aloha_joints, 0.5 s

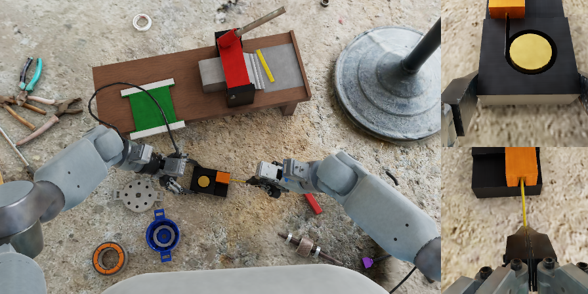R joints -50 54 -20 72 3 -4 -38, 358 -81 34, 15 63 -76, 97 -22 1, 2. L joints 24 -67 58 -34 -23 -34 50, 374 53 16, -17 -74 -65, -97 23 -2, 70. Camera 104 7 1197, 29 -2 -96, -5 -100 0
[0.414, -1.166, 1.009, -0.593, -0.406, -0.588, 0.876, 0.69, -0.881, 0.937, -0.355, 1.262, 0.060, -0.071, -0.670, 0.02]

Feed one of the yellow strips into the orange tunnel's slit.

[0.420, -1.162, 1.015, -0.590, -0.401, -0.577, 0.872, 0.28, -0.865, 0.980, -0.366, 1.256, 0.048, -0.101, -0.660, 0.00]
